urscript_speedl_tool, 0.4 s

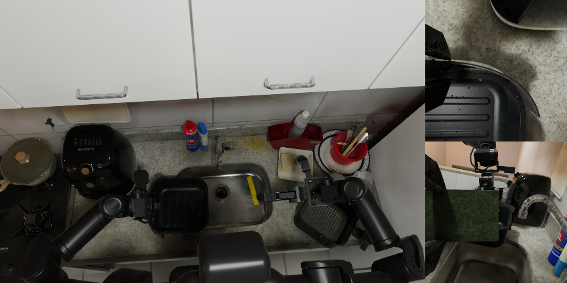R 166 1142 291, -93 38 0, 37 91 21, 65. L -258 1287 294, 0 98 20, 100 -1 5, 27. Camera 1377, 0 91 42, 100 0 0

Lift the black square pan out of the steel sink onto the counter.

speedl(in_tool([0.000, 0.000, 0.000, 0.00, 0.00, 0.00]), a=5) # right
rq_move(110) # right
speedl(in_tool([-0.018, -0.048, -0.001, 0.00, 0.00, 0.00]), a=5) # left
rq_move(255) # left
